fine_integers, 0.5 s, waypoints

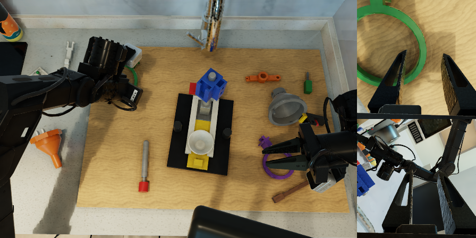R 357 -70 198, -33 91 -25, -86 -18 47, 26. L 481 270 49, 49 -12 -86, -25 -97 -1, 35. Camera 194 62 706, 34 10 -93, 27 -96 0
35715,-7000,19793,-14177,16731,15942,2551,48131,27047,4927,29500,-3815,7987,3463

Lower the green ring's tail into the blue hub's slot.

35717,-7002,19794,-14174,16733,15943,2470,48779,26771,3217,29545,-3888,7922,3350
